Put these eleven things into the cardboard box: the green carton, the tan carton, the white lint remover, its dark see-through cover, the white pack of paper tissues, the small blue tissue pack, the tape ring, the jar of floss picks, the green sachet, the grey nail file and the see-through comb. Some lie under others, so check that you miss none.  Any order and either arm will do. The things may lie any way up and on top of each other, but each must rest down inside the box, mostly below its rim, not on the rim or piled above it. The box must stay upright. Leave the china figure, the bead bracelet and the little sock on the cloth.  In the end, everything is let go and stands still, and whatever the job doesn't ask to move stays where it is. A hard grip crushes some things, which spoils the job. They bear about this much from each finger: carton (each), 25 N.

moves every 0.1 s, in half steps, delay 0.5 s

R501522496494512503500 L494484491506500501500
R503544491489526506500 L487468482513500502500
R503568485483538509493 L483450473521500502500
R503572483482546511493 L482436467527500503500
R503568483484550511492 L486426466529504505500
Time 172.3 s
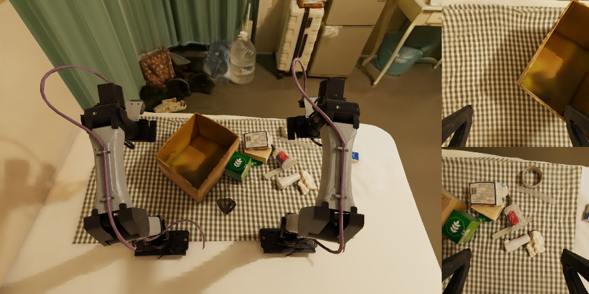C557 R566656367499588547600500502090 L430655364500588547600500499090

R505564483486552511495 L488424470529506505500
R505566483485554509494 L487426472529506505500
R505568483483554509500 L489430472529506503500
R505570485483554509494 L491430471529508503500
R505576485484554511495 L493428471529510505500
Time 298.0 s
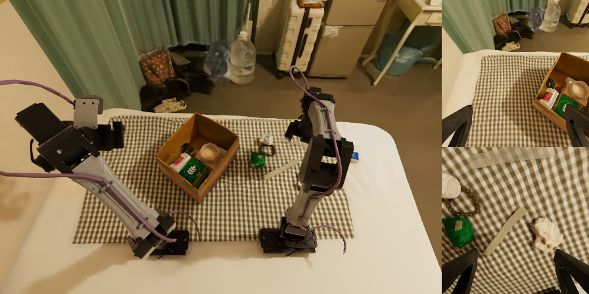C557 R581698380505600505589498454074 L418625347496559581600505502090

R583518522506486501500
R583518522506486501500
R583520520506486501500
R580520518506486501500
R578518518506486501500
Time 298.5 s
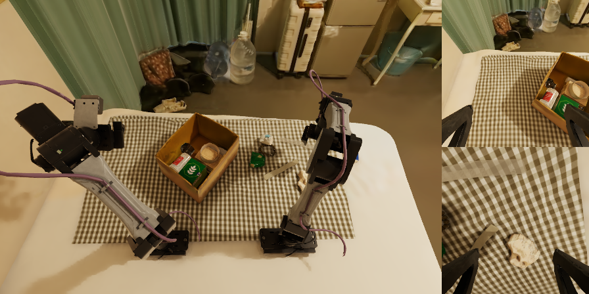C557 R598704381506600503590496457074 L418625347496559581600505502090

R579518520506486501500
R579520520506486501500
R580520518506486501500
R580522514505486503500
R550514507505488503500
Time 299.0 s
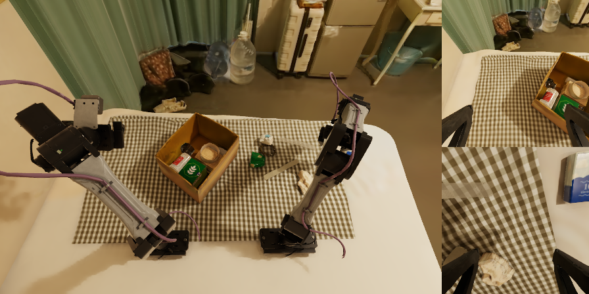C557 R616708384507600504592495460074 L418625347496559581600505502090

R541514505503488504500
R533512504501490506500
R539512511503490506500
R525512506503492506500
R517512495501492508500
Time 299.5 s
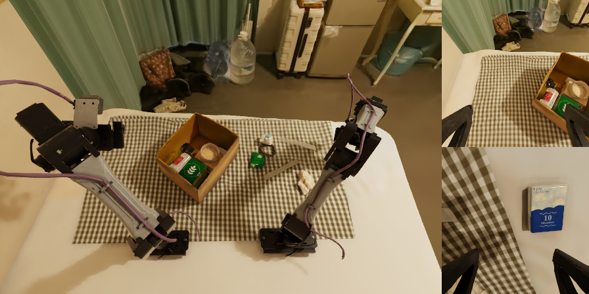C557 R634713387510599506593493463074 L418625347496559581600505502090

R515510495501492508500
R517508503503492508500
R513510504503494508500
R508510501501494508500
R506510501501494508500
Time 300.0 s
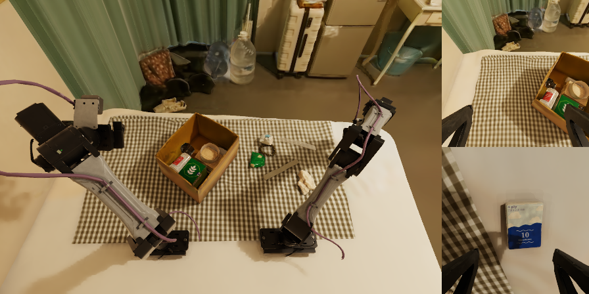C557 R641715388510599506594492466074 L418625347496559581600505502090

R508508501501494508500
R510510500501494508500
R504508497501496508500
R497506496501496508500
R491506496501496508500
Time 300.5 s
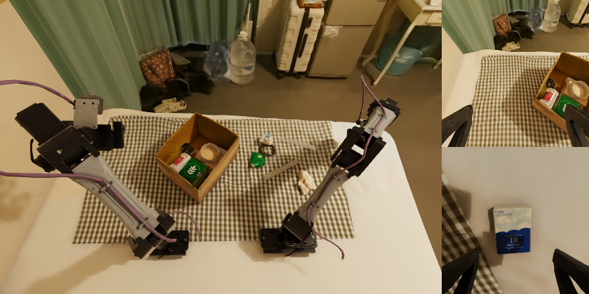C557 R646716389511599506594491467074 L418625347496559581600505502090

R491504497503496508500
R494504499503496508500
R494504499503496508500
R494504499503496508500
R494504499503498506500
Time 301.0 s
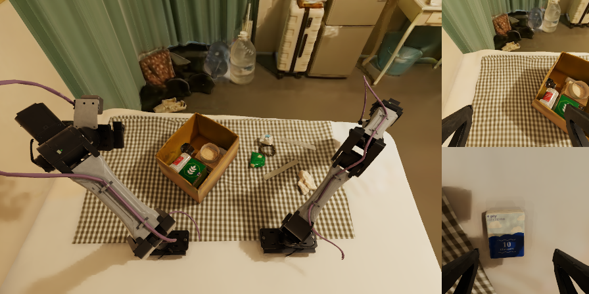C557 R648716389511599506594492468074 L418625347496559581600505502090

R496504499
R496504499
R498502498
hold
hold
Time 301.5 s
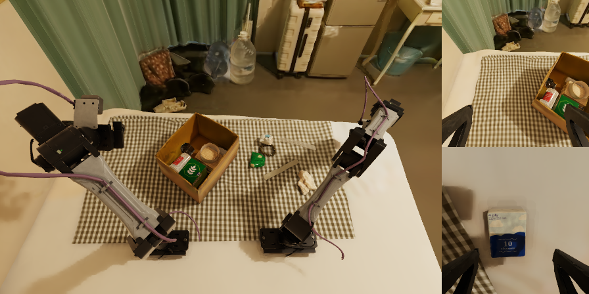C557 R647716389508599507595494469074 L418625347496559581600505502090

hold
hold
R502496502
R502496502
R496512501493502505500
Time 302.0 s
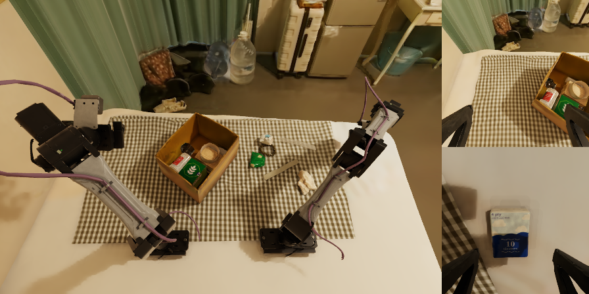C557 R647717389507600507595496469073 L418625347496559581600505502090

R487528498484502513500
R487546498484502513500
R484560489484504513500
R479558484486504511500
R484540491491504508500
R491536496494502503500
R496534501
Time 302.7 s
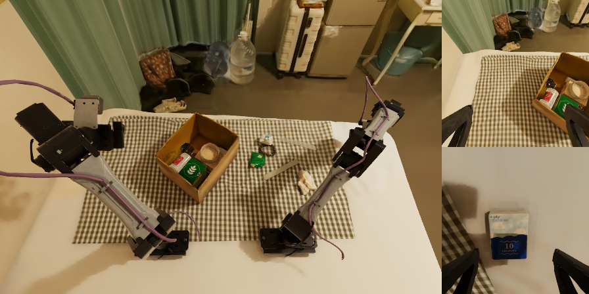C557 R648719390505600506595497469073 L418625347496559581600505502090

R496536501
R499528504
R501526506
R501526504
R499526504
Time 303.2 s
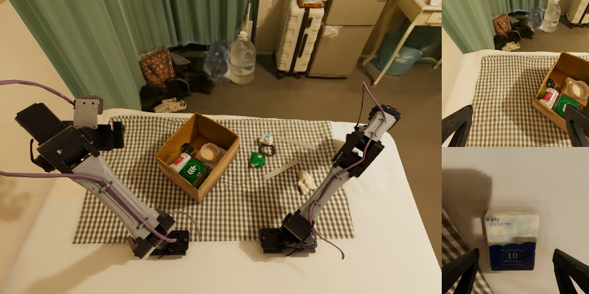C557 R645727387500600500595500469073 L418625347496559581600505502090

R496522503
R496516503
R496514501496502501495
R494514501496502501495
R494514499496502501494
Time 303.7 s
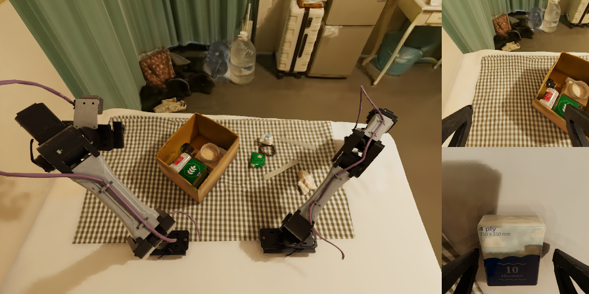C557 R646730388500600501595500469073 L418625347496559581600505502090

R496514499496502501494
R496512499496500503494
R496510501496500503494
R498506500498500500494
R500506500498500500494
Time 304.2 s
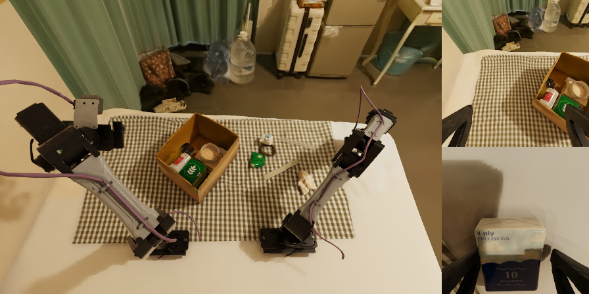C557 R646731388501600501595500468068 L418625347496559581600505502090

R502506498500500500494
R502506498500502500494
R504506497500502500494
R504506497500502500494
R504506497500500498494
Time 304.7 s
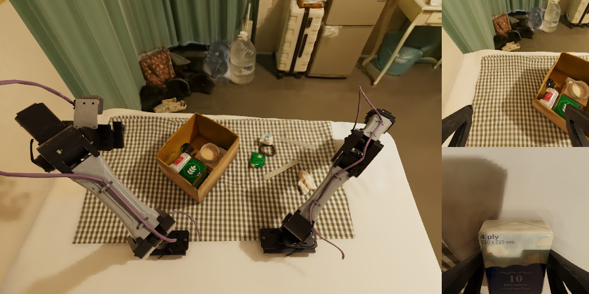C557 R645731388500600500595500469057 L418625347496559581600505502090

R504506497498500498494
R506506497498500498494
R506504497498500498494
R506504497498500498494
R506504497498500498495
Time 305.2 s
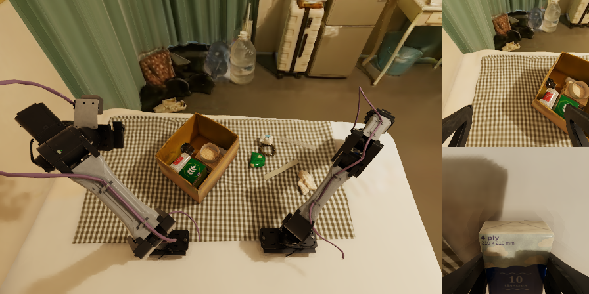C557 R644732389499600501595501468048 L418625347496559581600505502090

R506504497500500498495
R506504497500500498507
R506504497
R504504497
R504504497
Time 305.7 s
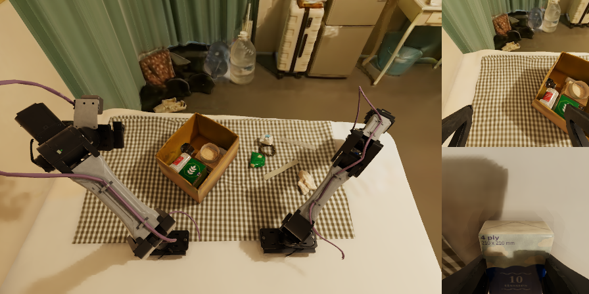C557 R644732389499600501595501468045 L418625347496559581600505502090

R504504497
R504504497
R504504497
R504504497
R504490497
R504476497
R504444499503500493500
R502410500508500490500
R481388495510498490500
R460364495514494489500
R440360495516488489500
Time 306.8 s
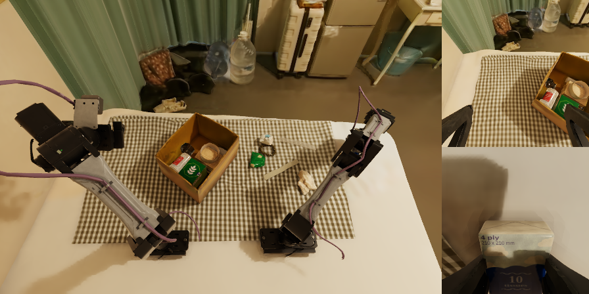C557 R645732389500600500595501468045 L418625347496559581600505502090

R428370507518482489500
R418396509517480491500
R414420507513478494500
R413430501511478496500
R415428501513478496500
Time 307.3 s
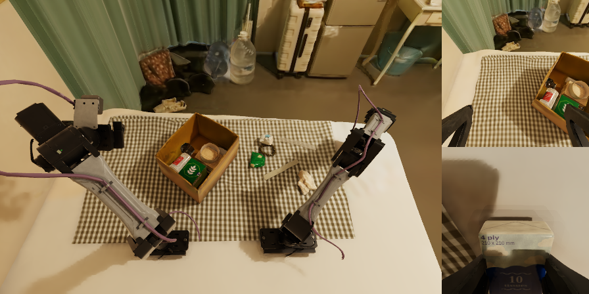C557 R640724385500600499595499469045 L418625347496559581600505502090

R415424501515478495500
R415420501515478495500
R413422501516478497500
R413428499514480498500
R410432496512480500500
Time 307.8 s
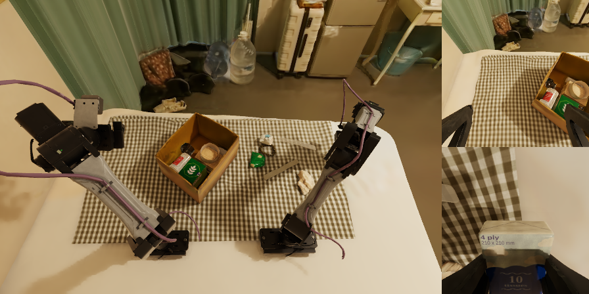C557 R623717384501600499598499480045 L418625347496559581600505502090

R407434492512480500500
R407434490512480500500
R406434488510482500500
R406434488511484502500
R405438482509484503500
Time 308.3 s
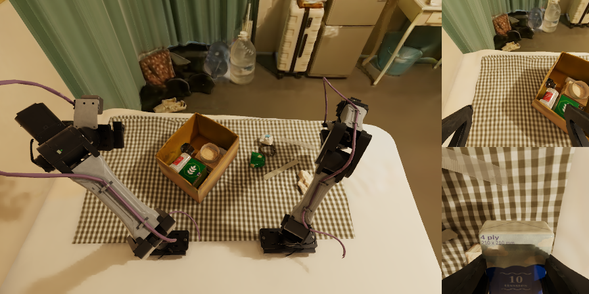C557 R606711383501600500600499493045 L418625347496559581600505502090

R402442475507484505500
R402442473507484505500
R402440475507486505500
R402442475507486505500
R402444473505486507500
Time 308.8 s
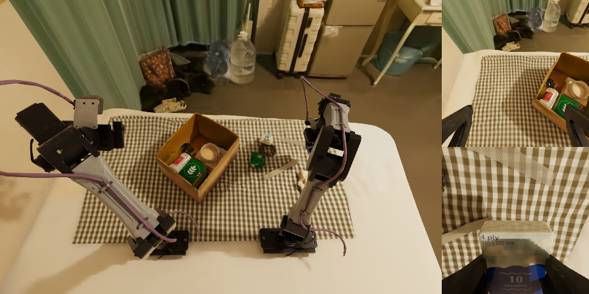C557 R587705383502600502600498508045 L418625347496559581600505502090

R403446469505486507500
R405446466503486508500
R405446466503486508500
R403446467504486509500
R405444468506488509500
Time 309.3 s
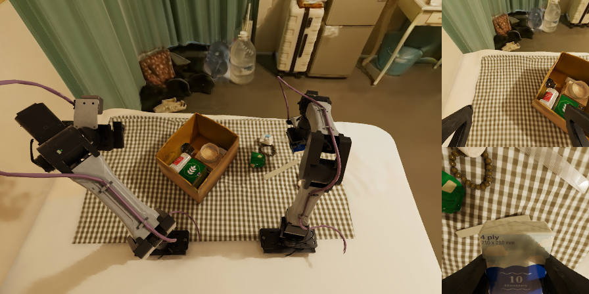C557 R569701382501600502598498520045 L418625347496559581600505502090

R405438470506488509500
R406434472508488511500
R406432474508488511500
R406434474508488511500
R408436472506488511500
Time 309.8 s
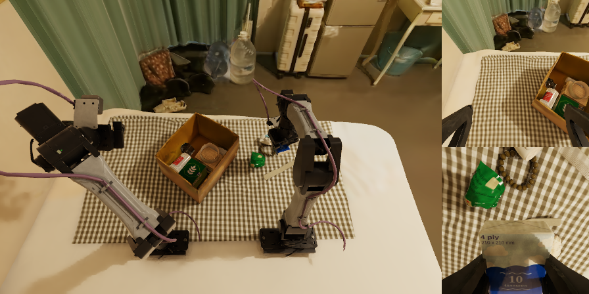C557 R552698379501600500595499531045 L418625347496559581600505502090

R408440472504488511500
R410446472502488512500
R409454470500486510500
R409460470497486509500
R411460469496486509500
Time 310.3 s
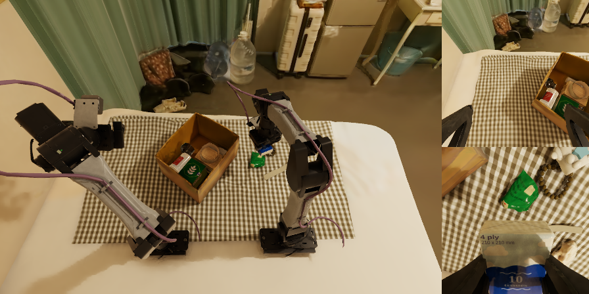C557 R534693377500600501591500542045 L418625347496559581600505502090

R411460469498486511500
R413460469498486511500
R413462467500486512500
R411464469501486514500
R411466469501486514500
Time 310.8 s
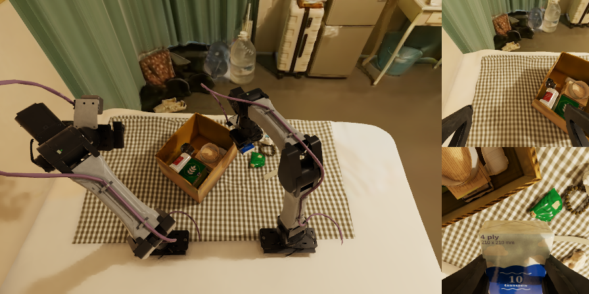C557 R513688375498600502585501553045 L418625347496559581600505502090

R411466469502486514500
R412468471502486514500
R411470469502484514500
R412474471503484516500
R412476473503482516500
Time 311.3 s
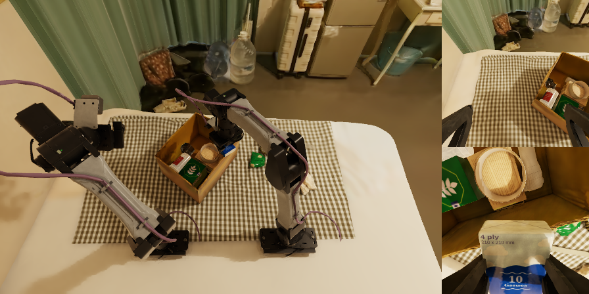C557 R494687372494600503578503562045 L418625347496559581600505502090

R418492474498480511500
R423504477495478505500
R453528478489478498500
R482546477484478493500
R500548480486480492500
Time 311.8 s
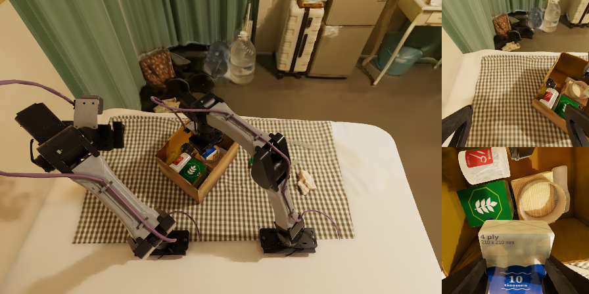C557 R478688369491600504571503570045 L418625347496559581600505502090

R503542481489482496500
R501534484490486500500
R496514489495490505500
R492506491497492507500
R492502491497492509500
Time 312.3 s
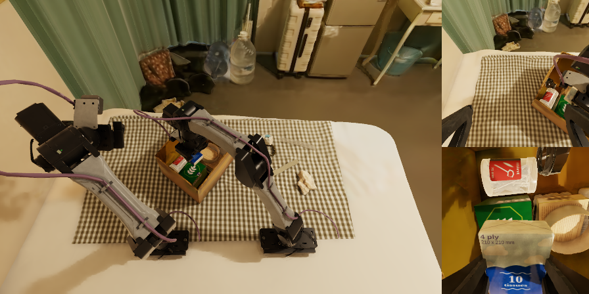C557 R468699368496600499564504577045 L418625347496559581600505502090

R492504491497492509500
R494502491497494507500
R492498491497494507500
R492496491497494509500
R494500491497494507500
